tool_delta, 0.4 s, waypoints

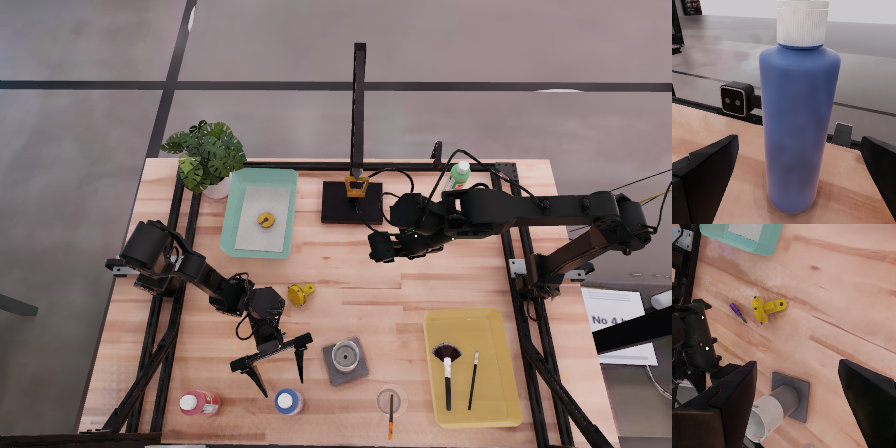R 89 793 303, -58 82 1, 78 54 32, 49. L -124 938 60, 34 23 -91, -94 0 -35, 76. Camera 1025, -1 90 43, 100 1 0

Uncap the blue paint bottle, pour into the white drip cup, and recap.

R500500500500500500501 L500499510500500501501
